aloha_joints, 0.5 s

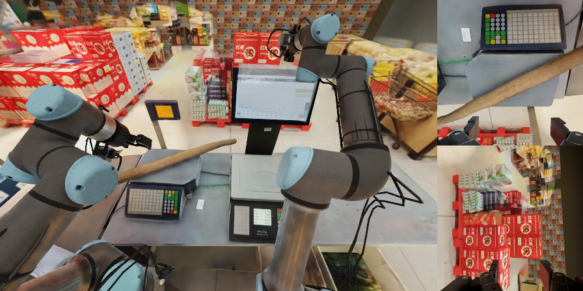R joints 83 -56 34 -136 -76 89, 895 -215 666, 93 12 -35, 36 -2 93, 56. L joints 72 -127 111 -103 -82 -16, 373 361 434, 51 -2 -86, 0 100 -2, 87. Camera -28 5 847, 73 9 -68, 12 -99 -1
[1.250, -2.218, 1.937, -1.803, -1.430, -0.285, 0.99, 1.446, -0.975, 0.590, -2.378, -1.335, 1.545, 0.63]

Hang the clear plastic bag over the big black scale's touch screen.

[1.250, -2.218, 1.937, -1.803, -1.430, -0.285, 1.00, 1.440, -1.005, 0.606, -2.366, -1.329, 1.542, 0.63]
